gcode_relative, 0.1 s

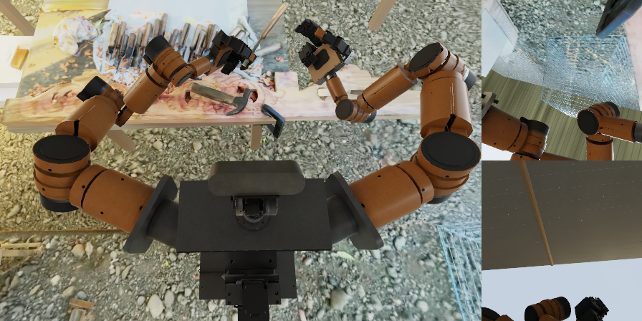R 588 -233 278, 5 65 76, -67 -54 51, 71, tips -96 -70 152, -118 -143 156, -94 -162 152, -37 -90 43, -19 -109 35. L 522 -31 202, -45 -88 -12, 45 -12 -88, 0, tips -100 87 135, -86 94 126, -55 94 106, -37 90 43, -18 109 36. Camera -152 24 1037, 32 0 -95, -1 -100 -1

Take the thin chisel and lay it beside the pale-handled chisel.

T1 G91 G1 X0.0 Y0.0 Z0.0 A0.0 B0.0 C0.0 S70.2
T2 G91 G1 X-10.6 Y-24.2 Z12.5 A-3.5 B1.1 C-1.9 S0.0
T2 M100 (index) -0.5 0.9 0.6
